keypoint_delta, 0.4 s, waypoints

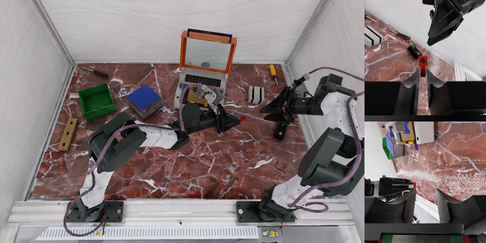R 314 667 434, -63 63 46, 62 76 -20, 39. L 204 685 414, 95 -4 32, 27 -46 -85, 10. Camera 857, 1 86 51, 100 -1 0

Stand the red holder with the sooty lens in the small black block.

R479517486490497486482499474 L503530493502500486510492470
